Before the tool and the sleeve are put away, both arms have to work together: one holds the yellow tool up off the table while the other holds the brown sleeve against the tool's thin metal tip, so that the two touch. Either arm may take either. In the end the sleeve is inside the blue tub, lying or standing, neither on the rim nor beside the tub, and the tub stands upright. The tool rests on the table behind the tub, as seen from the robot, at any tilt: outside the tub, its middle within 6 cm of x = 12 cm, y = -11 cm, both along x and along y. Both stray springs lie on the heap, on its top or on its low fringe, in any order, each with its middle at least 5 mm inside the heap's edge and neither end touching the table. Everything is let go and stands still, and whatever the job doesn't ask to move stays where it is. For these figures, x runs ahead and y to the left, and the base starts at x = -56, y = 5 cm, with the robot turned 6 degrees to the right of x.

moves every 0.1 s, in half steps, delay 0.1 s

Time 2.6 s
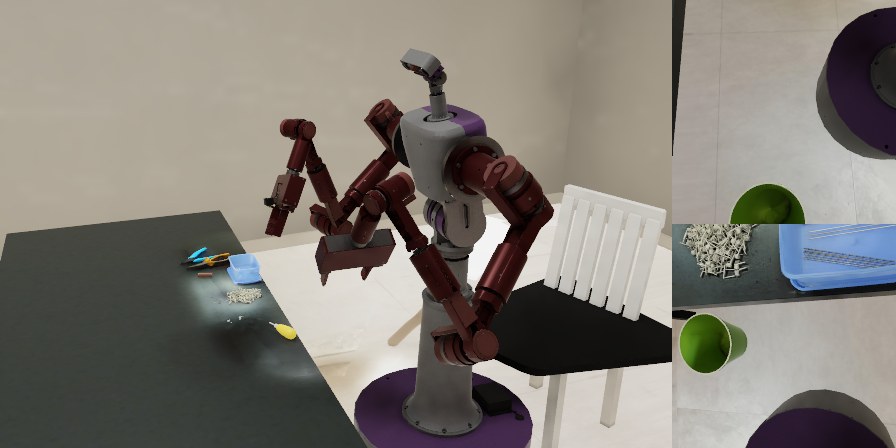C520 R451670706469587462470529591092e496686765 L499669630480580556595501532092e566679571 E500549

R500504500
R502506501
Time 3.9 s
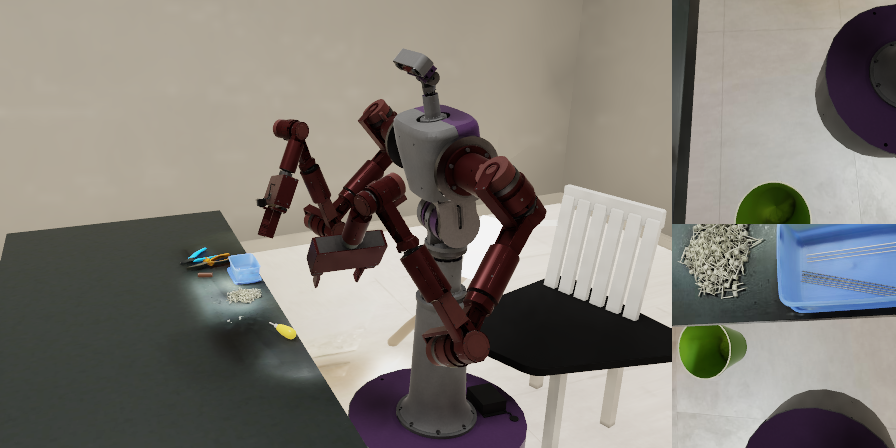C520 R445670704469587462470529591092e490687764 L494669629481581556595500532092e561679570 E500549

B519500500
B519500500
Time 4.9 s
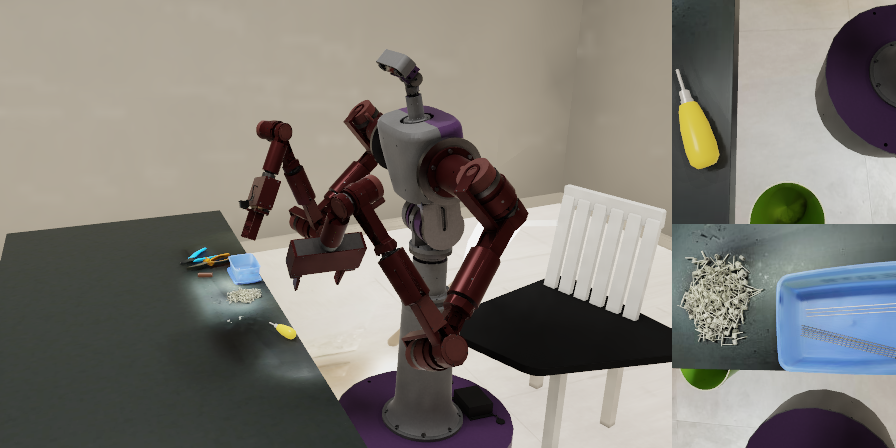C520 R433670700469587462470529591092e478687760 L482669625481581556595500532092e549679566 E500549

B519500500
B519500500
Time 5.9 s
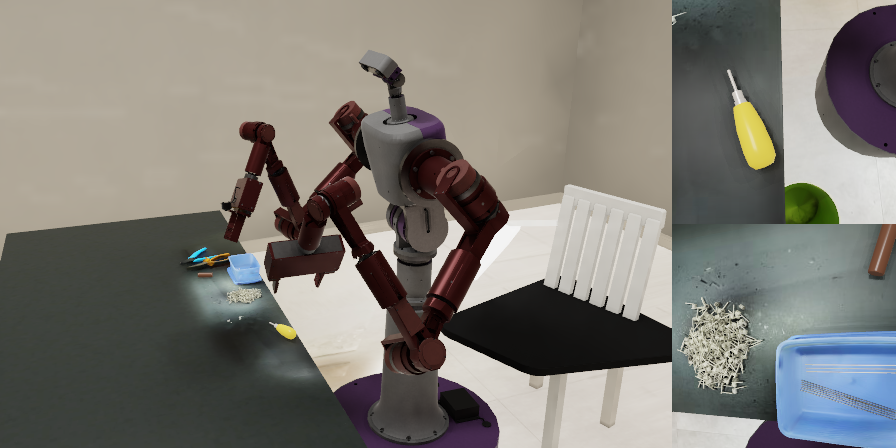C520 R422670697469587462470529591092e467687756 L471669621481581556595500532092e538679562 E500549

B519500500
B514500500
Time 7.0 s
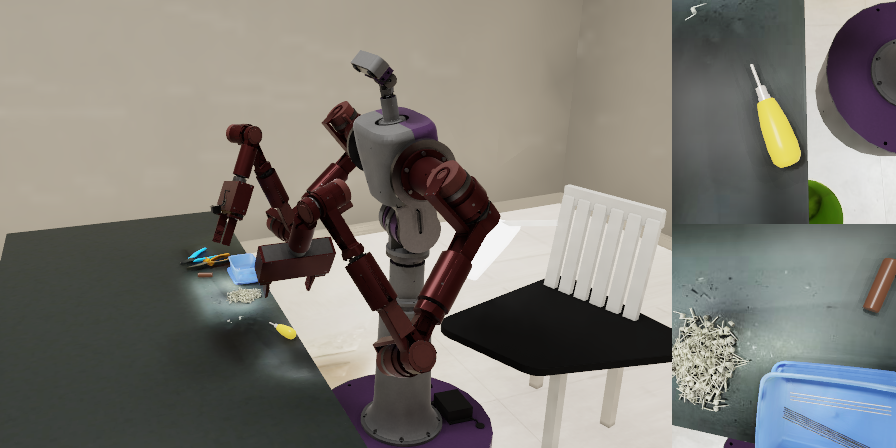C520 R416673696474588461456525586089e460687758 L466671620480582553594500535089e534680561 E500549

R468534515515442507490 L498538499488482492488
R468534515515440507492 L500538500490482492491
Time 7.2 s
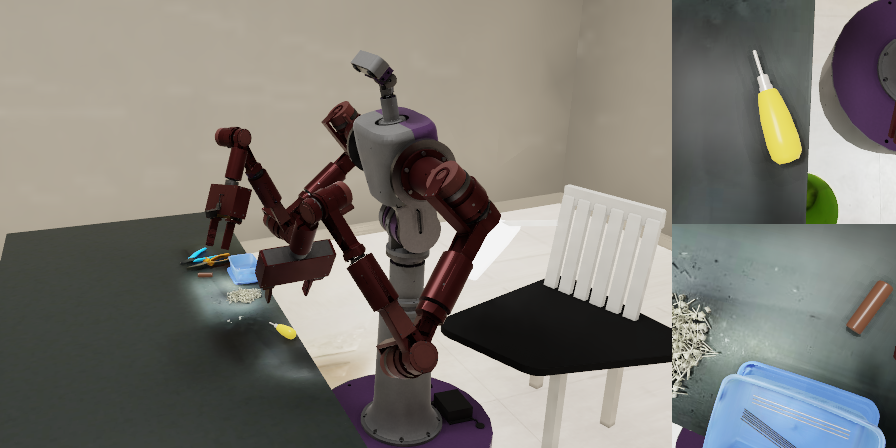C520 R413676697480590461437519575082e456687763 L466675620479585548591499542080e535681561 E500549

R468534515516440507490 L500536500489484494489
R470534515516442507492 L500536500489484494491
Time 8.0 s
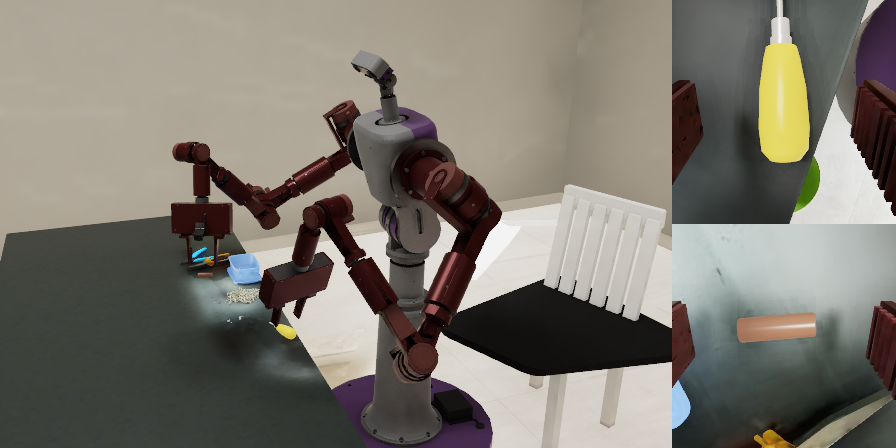C520 R401691703500598481400500501063e439677773 L465691619477593528576499564052e537684564 E500549

R500506500510490501500e502492482 L500508500
hold
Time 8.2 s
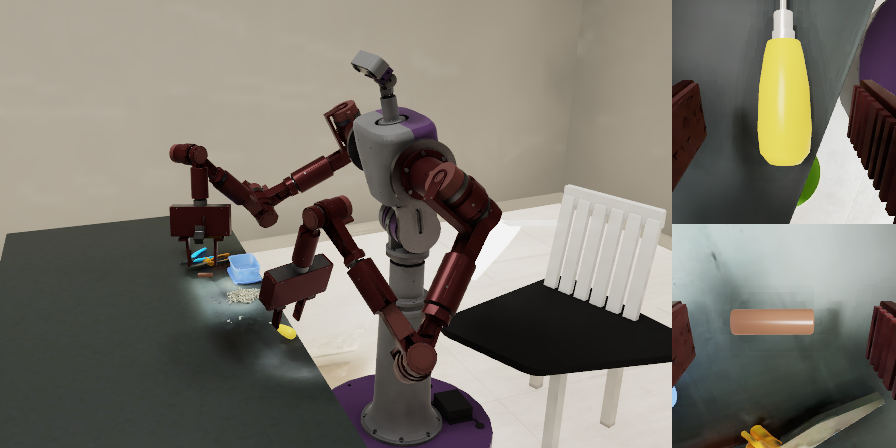C520 R402692703500599485400500497063e438676772 L465691619477594527576500565052e537684564 E500549

hold
hold
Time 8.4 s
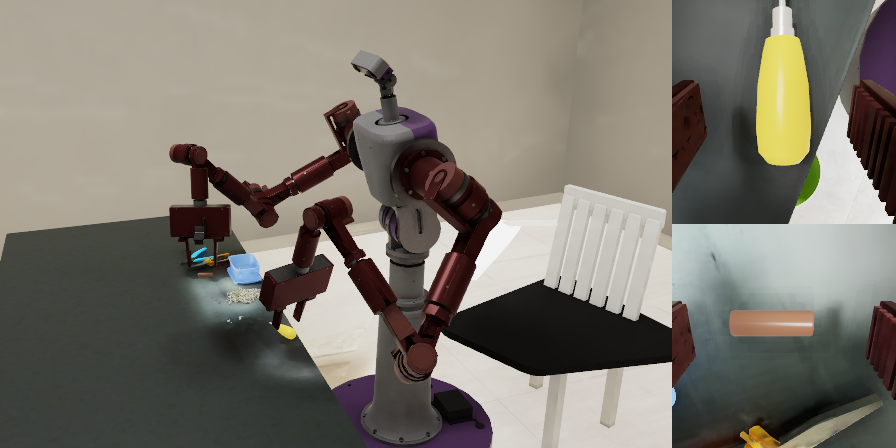C520 R402692703500599485400499497063e438676771 L466692619477594526576500565051e537684564 E500549

hold
R504514499500500500494 L500514500500498500494
R509528499500500500494 L501528498500498500494
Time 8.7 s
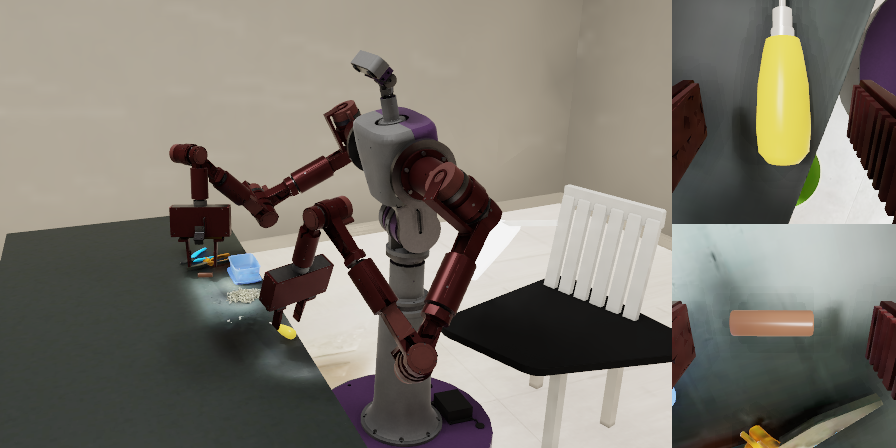C520 R402693703500599485400500497060e439677772 L465693619477594526576500566048e538685564 E500549

R508534501 L503532499
R504534501 L503530499
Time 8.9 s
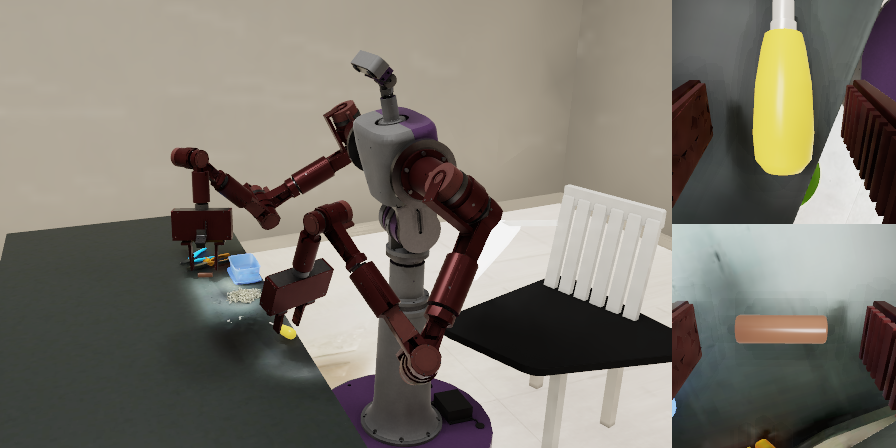C520 R403695702500599485400500496058e440678772 L466695619477594526575500566047e540686565 E500549

R502526501e523520493 L501526498
R502518501e521516488 L500518500e508514513
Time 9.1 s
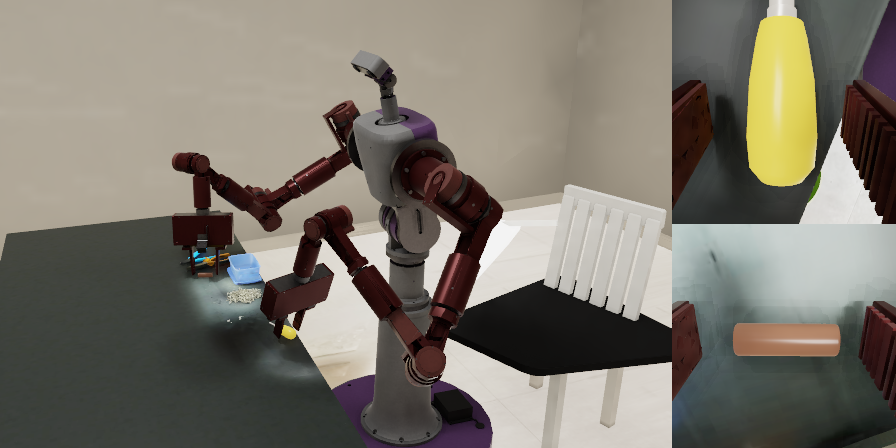C520 R403699703500599486400500497058e441680772 L466698619477594526575500566047e542687565 E500549

R503510499501500498469 L500508500501500498467e502512513
R500504500501500498469 L501502503501500498467
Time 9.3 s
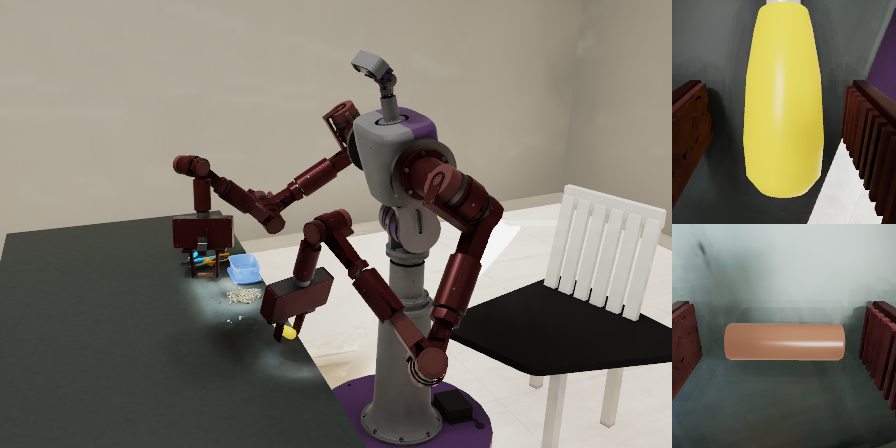C520 R403700703500599486400500497049e443681772 L466700619477594526575500566037e543687566 E500549

R500500500500500500488 L500500500500500500486
R500500500500500500489 L500500500500502500489
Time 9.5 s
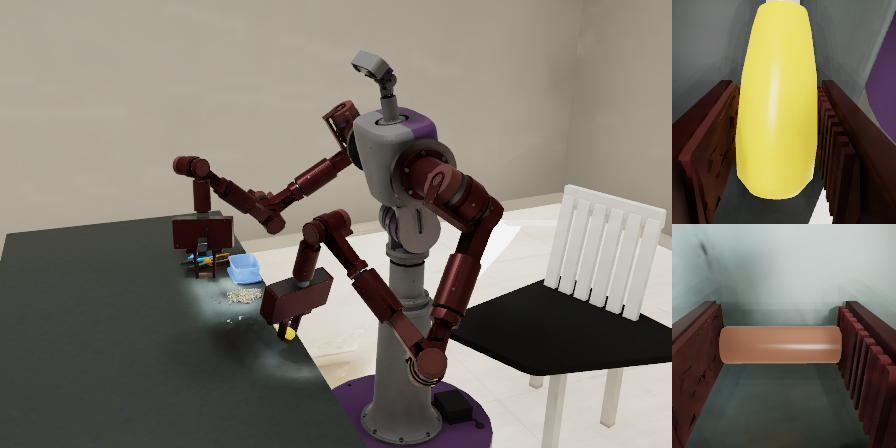C520 R403700703501599486400500496039e443681771 L466700619477594526575500566025e543688566 E500549

R500500500500500500489 L500502500500500500489
L500500500500500500489
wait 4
R500488500498502499490 L499476502
R500476500496504501490 L499452502
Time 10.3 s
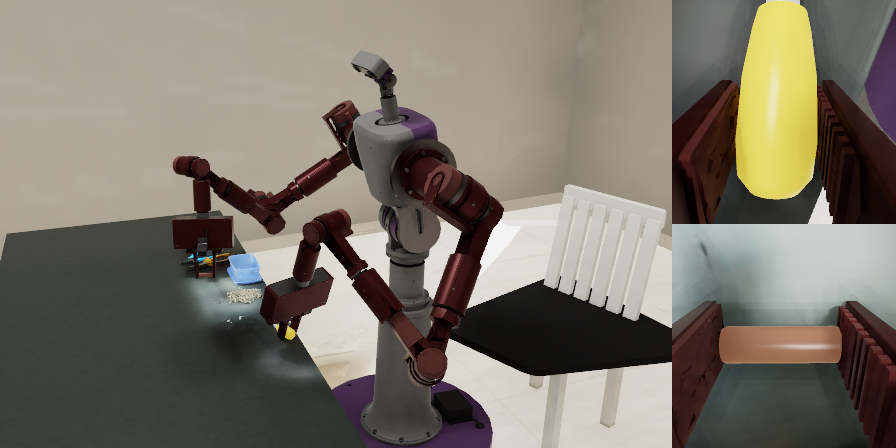C520 R403700703501599486400500497039e443681771 L466699619478594526576499565025e542688566 E500549

R501456498493504502490 L467442525503510503490
R501444498493506502490 L438442549507520504490
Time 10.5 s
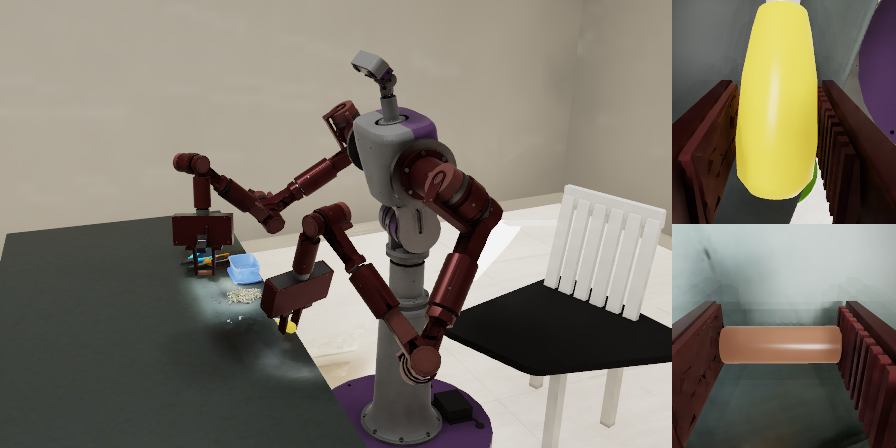C520 R403697702500599484400500498039e443680771 L465694620478594527576499565025e537686567 E500549

R503442490491508501490e502486473 L417462566509524505490
R509446484489508501490e509488467 L410486569509526505490
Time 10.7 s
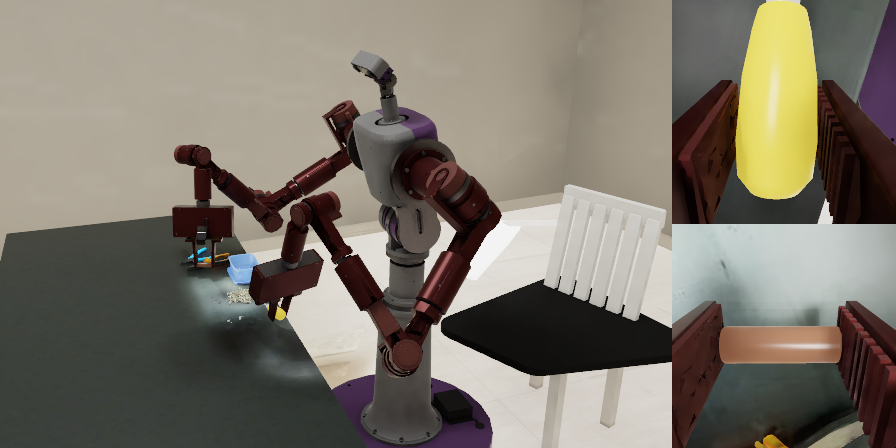C520 R403691702499598481400499501039e442679769 L458689625479593531581499559025e528683569 E500549

R518452470485512501490 L408492575509528505490
R523460461481516500490 L409490578509528505490e421480554
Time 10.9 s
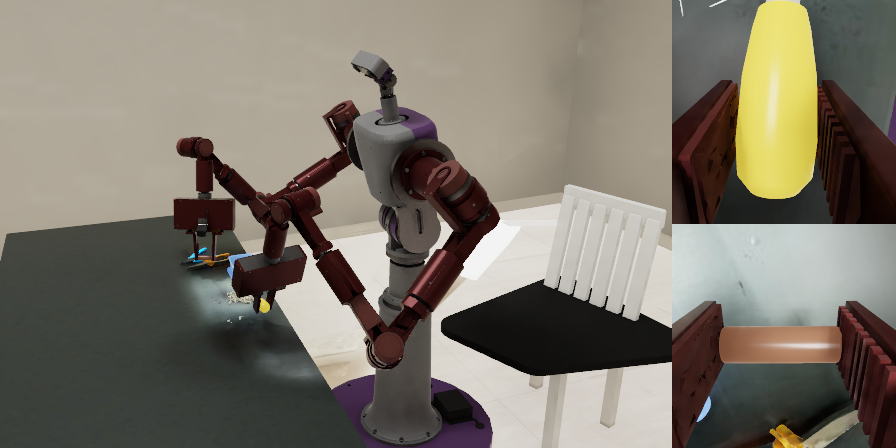C520 R405685700498597477400499505039e443678766 L448688633481591537587498550025e519681573 E500549

R528470454481516500490 L409492578509528505490e422476557
R529476451480514502490 L407492577509526505490
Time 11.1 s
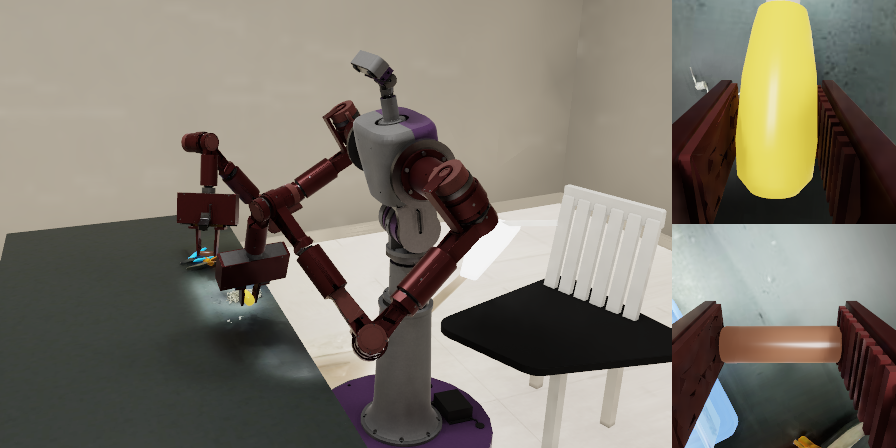C520 R407681695496595470401499511039e445678763 L439687641483590541592498540025e511679579 E500549

R526480452482514503490 L414492577509526505490
R527484450482514503490 L418492583510526503490
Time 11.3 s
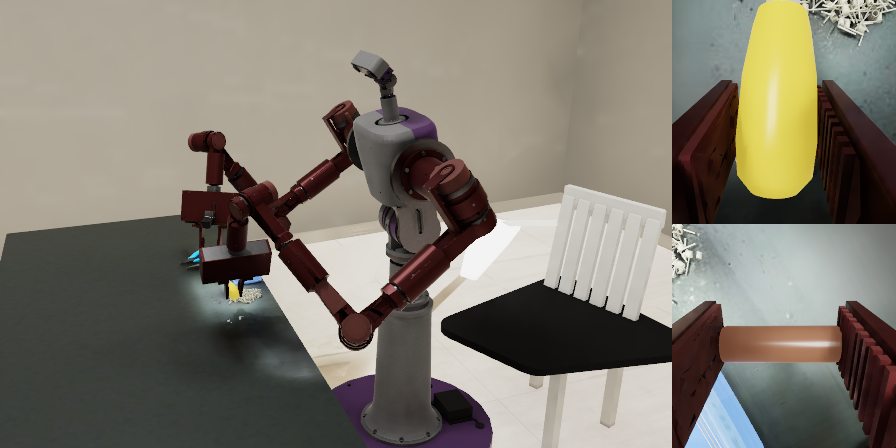C520 R410678690493593464401499517039e449680760 L429687649486588546595499530025e504676584 E500549

R522496459489508501490 L445492577504514501490
R514508471 L469496568
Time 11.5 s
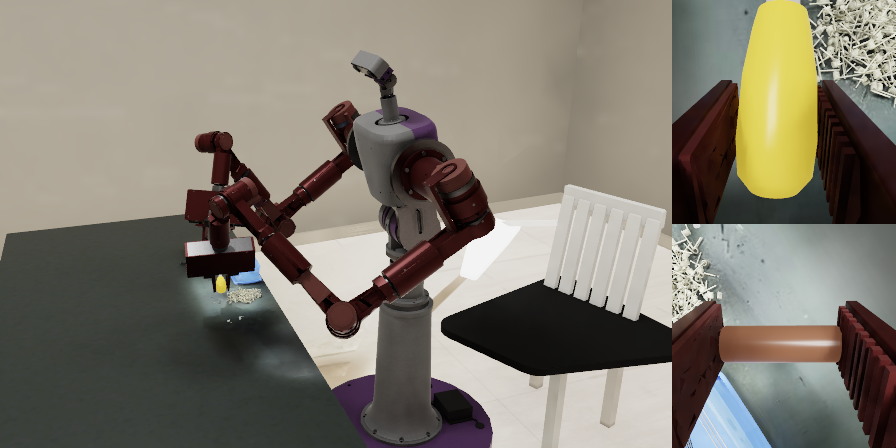C520 R413677685491591459402500521039e452681758 L421686657489586549597499523025e498672590 E500549

R506508481 L485498552
R504506487 L491500533
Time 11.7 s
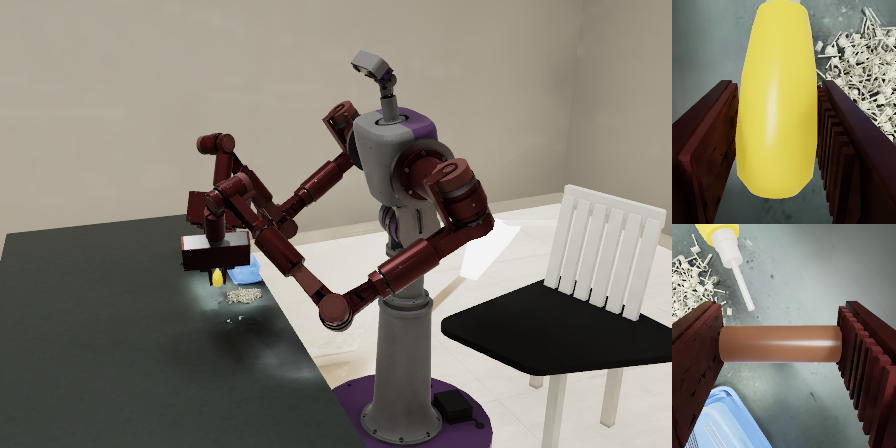C520 R413677683490590458402500522039e453682757 L419685664490586549598499521025e494670594 E500549

R502504494 L495500515
L498498506
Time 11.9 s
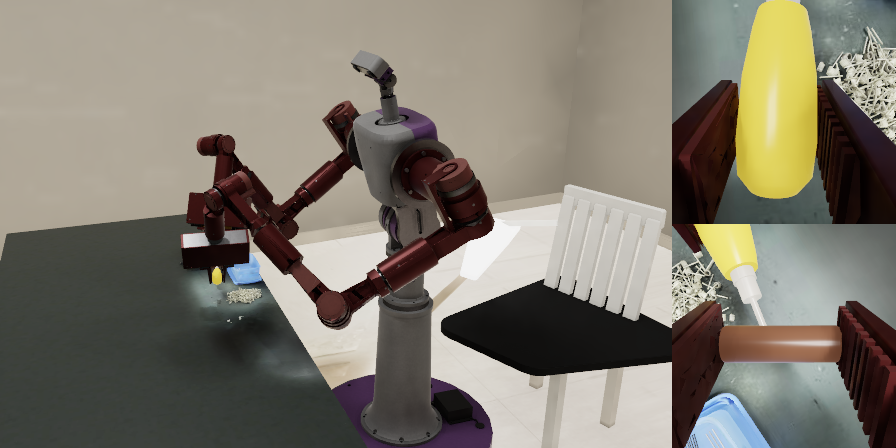C520 R414678682491590458402500522039e454682757 L418686667490586549598499521025e493670595 E500549

hold
hold
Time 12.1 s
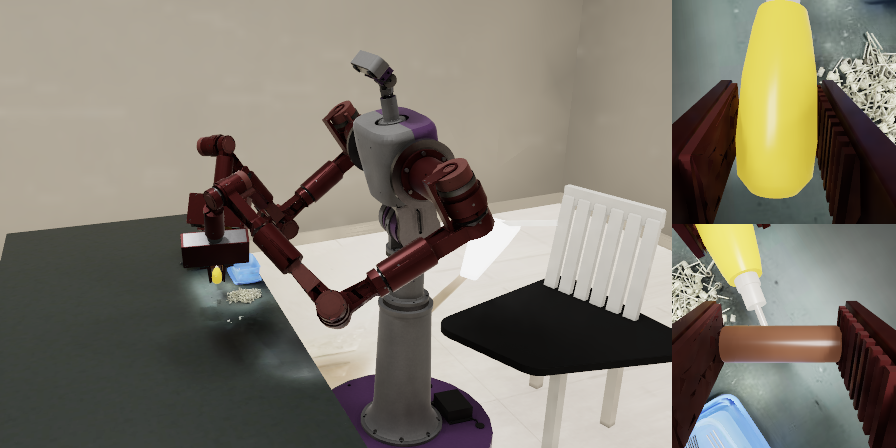C520 R414678682491590458402500522039e454682756 L418685667490586549598499521025e493670596 E500549

hold
R501504498
R501506496
R501506496
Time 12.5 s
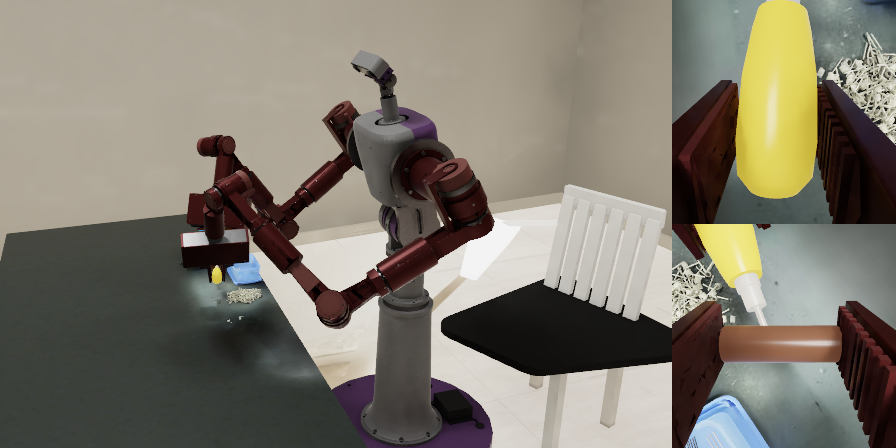C520 R414679681491590458402500522039e454682757 L418685667490586549598499521025e493670596 E500549

R501504496
R501506498
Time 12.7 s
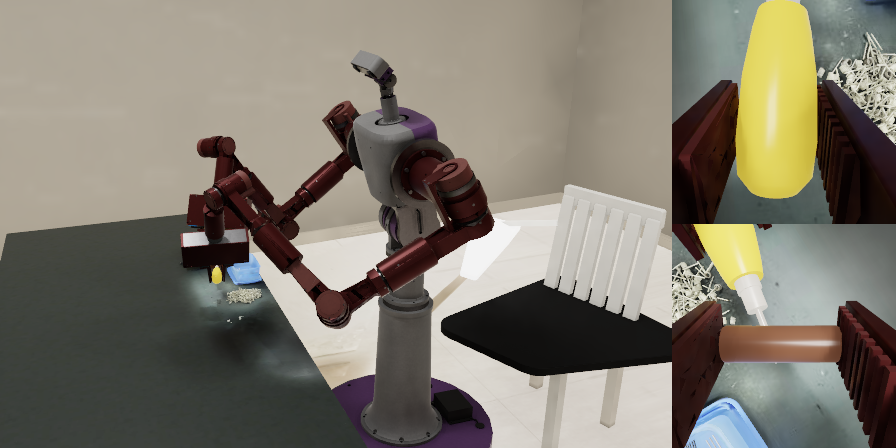C520 R414679681491590458402500522039e454682757 L418685667490586549598499521025e493670596 E500549

R501508498
R500508500
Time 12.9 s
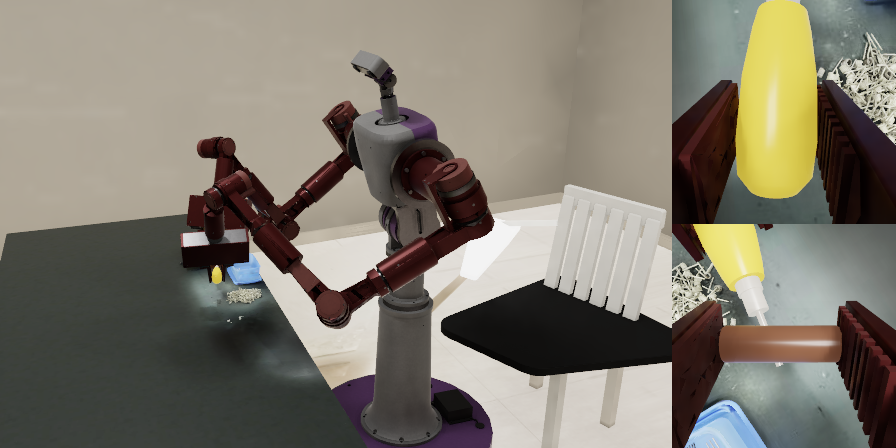C520 R414680681491590458402500522039e455682757 L418685667490586549598499521025e493670596 E500549

R502506501e492502510
R502508501e492502512
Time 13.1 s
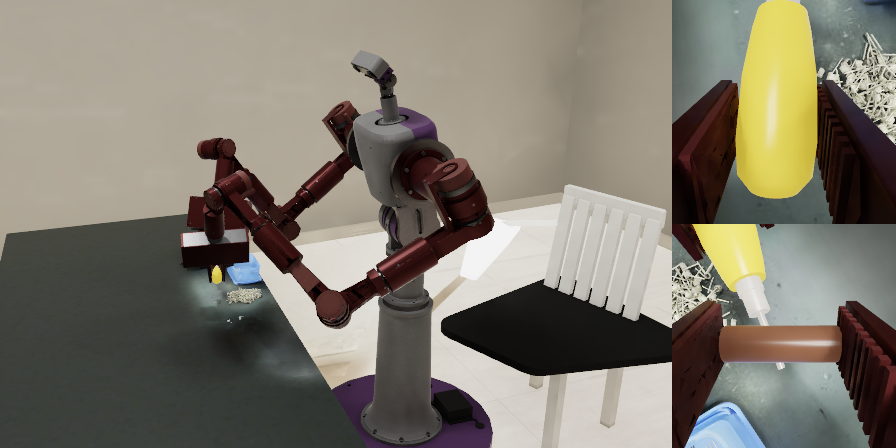C520 R415681680491590458402500522039e455683757 L418685667490586549598499521025e493670596 E500549

R499506502
R499506502
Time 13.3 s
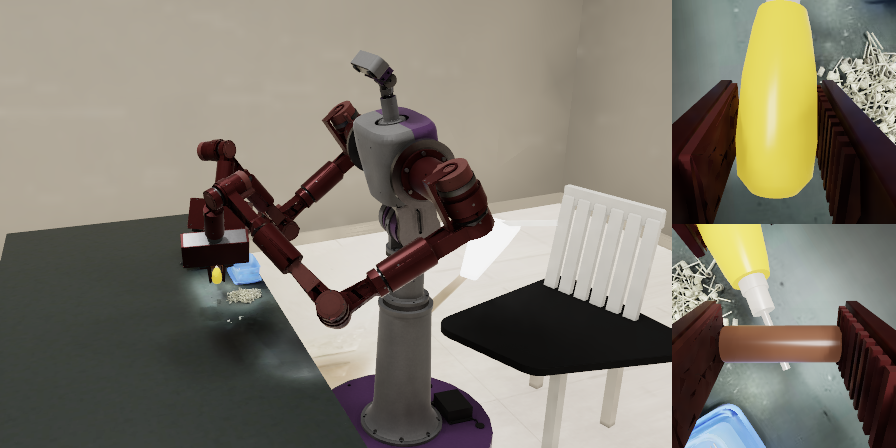C520 R415681680491590458402500522039e454683758 L418686667490586549598499521025e493670596 E500549

R500508500
R499508502
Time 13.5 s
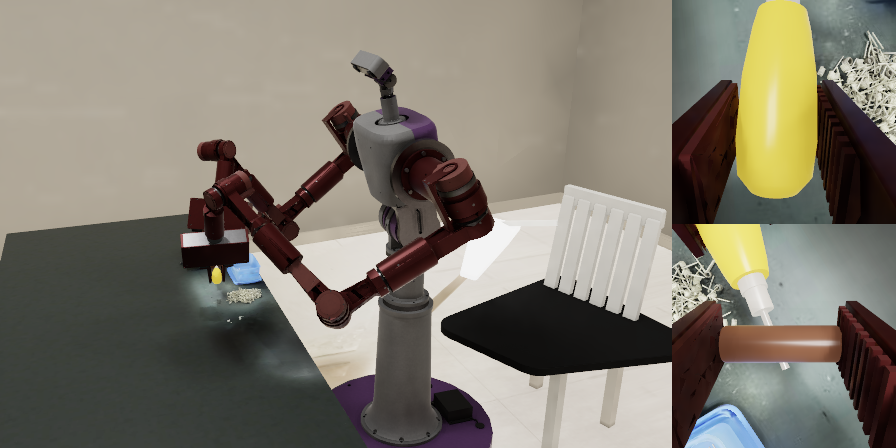C520 R414681680491590458402500522039e454683758 L418686667490587549598499522025e493670596 E500549

R500500500
R500500500
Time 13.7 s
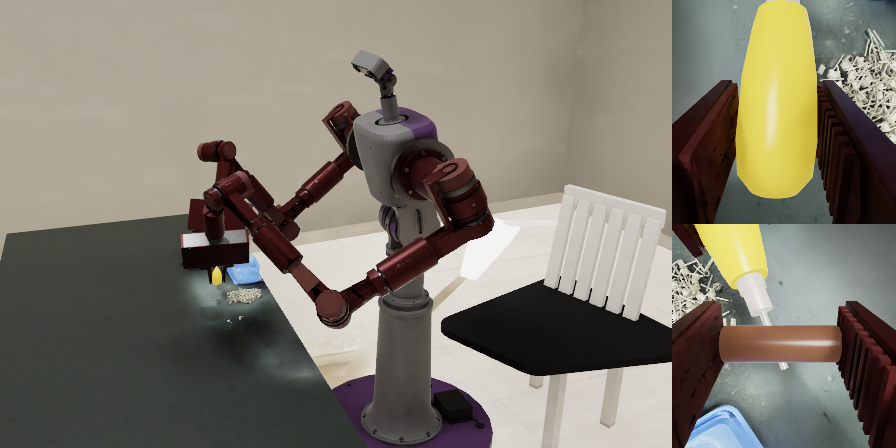C520 R414682680491590458402500522039e454684759 L418686667490587549598499521025e493670596 E500549

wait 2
R502490513500508500490
R506478527501516498490
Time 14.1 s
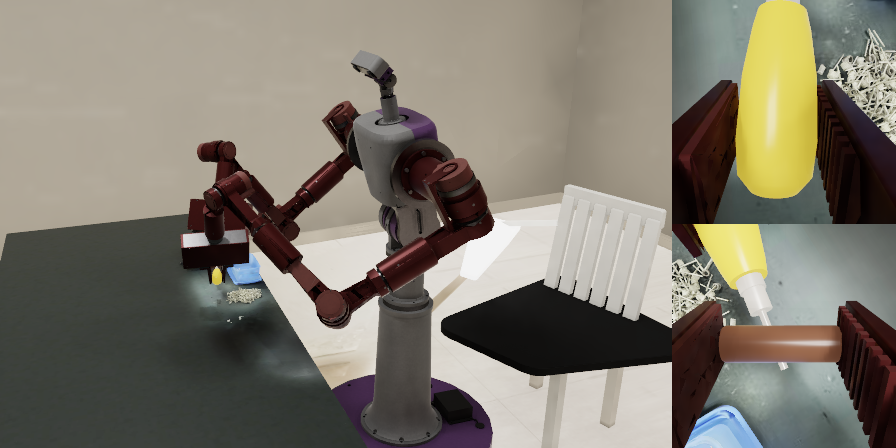C520 R414681681490590458403500523039e454684759 L418686667490587549598499522025e493670596 E500549

R518488542503542497490
R531502554505564497490
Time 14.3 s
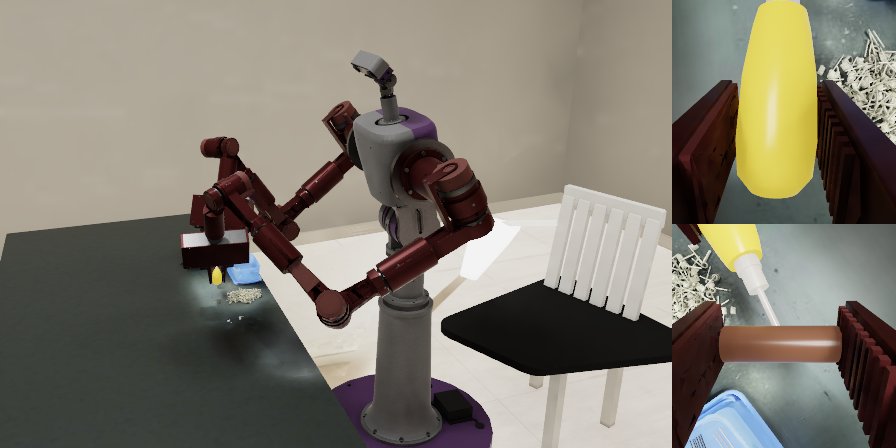C520 R415680685487591460406501533039e455684759 L418686667490587549598499522025e493670596 E500549

R539508555506568496490
R538508557506570496490
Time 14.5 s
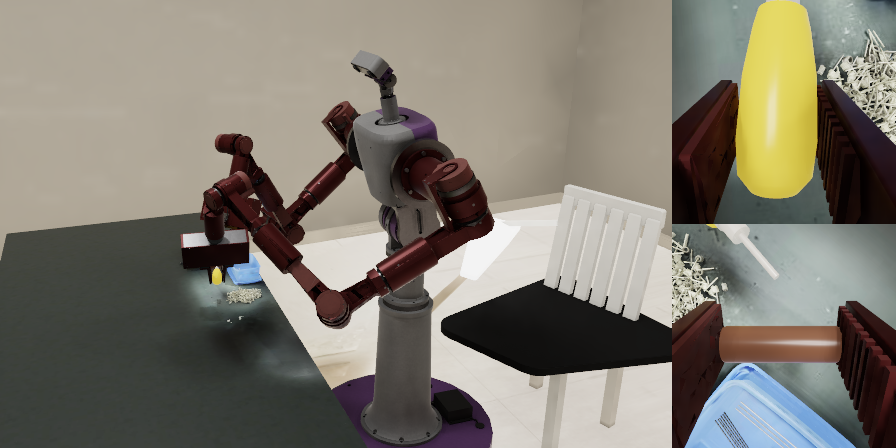C520 R418680691478592466417501556039e459687758 L418686667490587549598499522025e493670596 E500549

R537510554506570496490
R536512552506570496490
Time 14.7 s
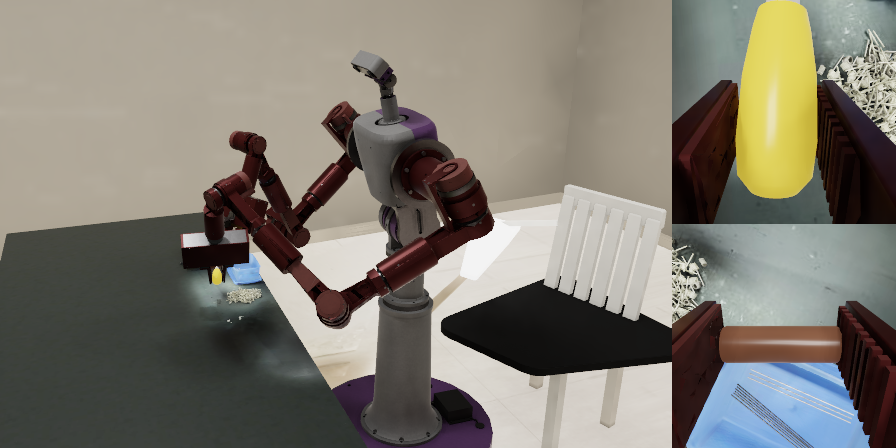C520 R422681697472593475436502577039e463689757 L418686667490587549598499522025e493670596 E500549

R531534542511550485490e544508476
R524556531516532471490e580502448
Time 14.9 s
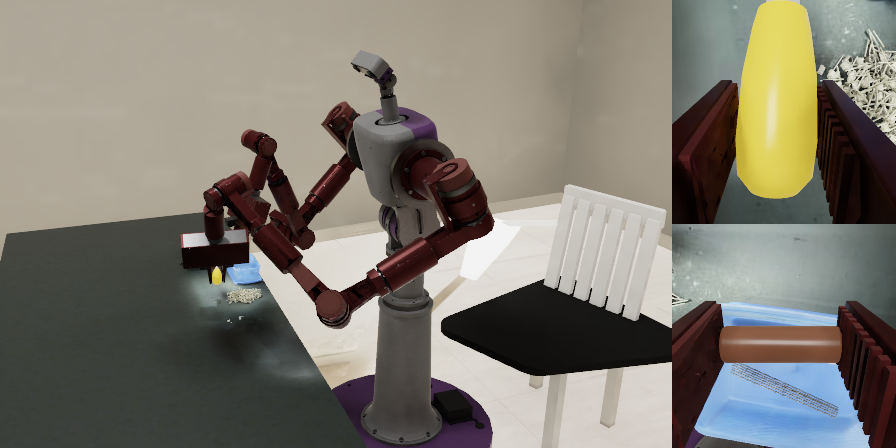C520 R425683702470594484455501590039e468690754 L418686667490587549598499522025e493670596 E500549

R516566516511516472490
R510568501507504477490
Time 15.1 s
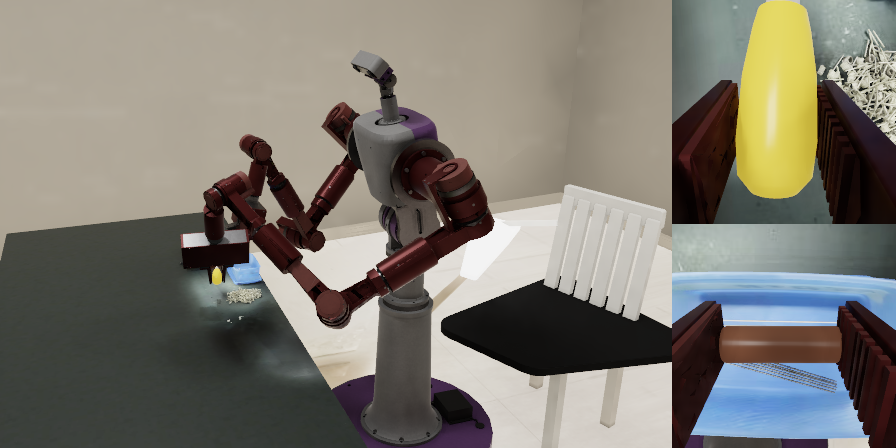C520 R428691705481598493465500594039e475690750 L418686667490587549598499522025e493670596 E500549

R502546501504500489490
R502526501
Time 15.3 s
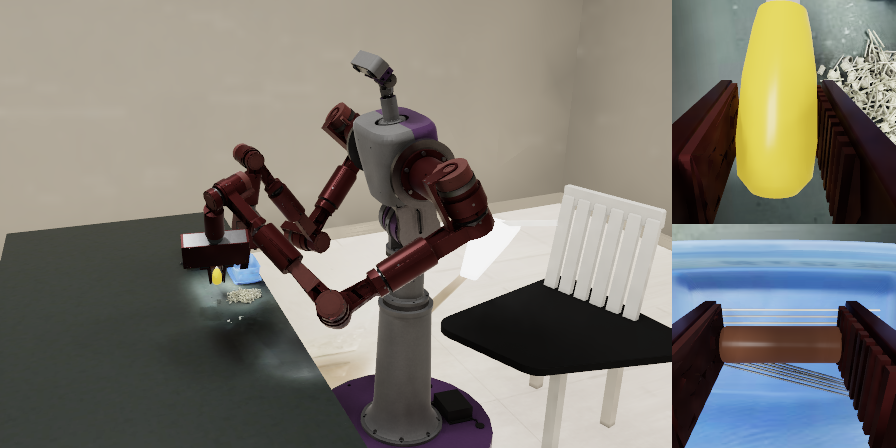C520 R428696705486599495465500594039e478691750 L418686667490587549598499522025e493670596 E500549

R500512500500500500514e493506515
R500504500500500500512e486502510
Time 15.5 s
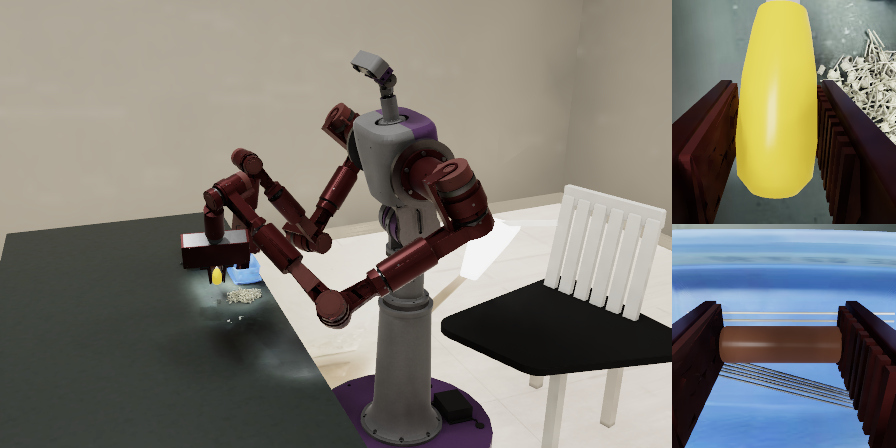C520 R429698705486599495465500594043e478692751 L418686667490587549598499522025e493670596 E500549

hold
hold
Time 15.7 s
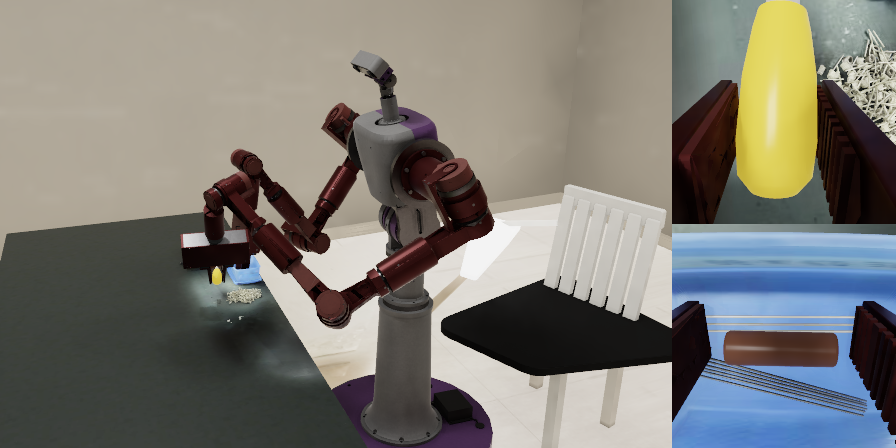C520 R428698705486599494465501594051e477692752 L418686667490587549598499522025e493670596 E500549

hold
hold
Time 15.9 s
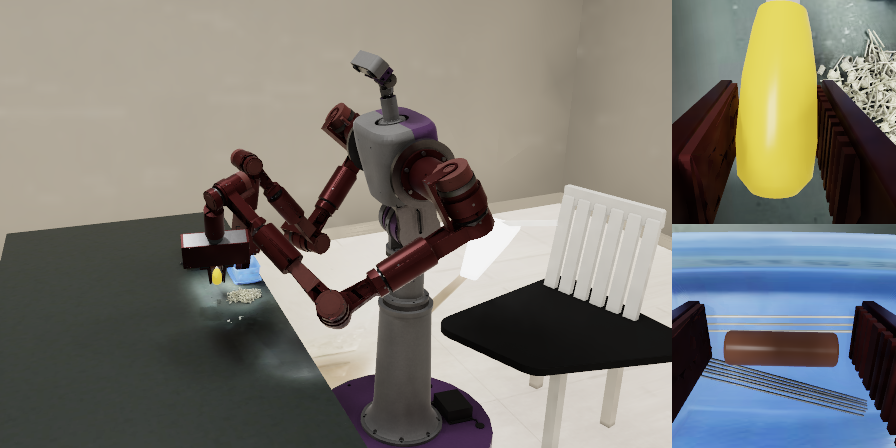C520 R428698705486599494465501594051e477692752 L418686667490587549598499522025e493670596 E500549

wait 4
R500472500497500510500
R498444499494500519500
R477424524490500530500 L493506523496498499490
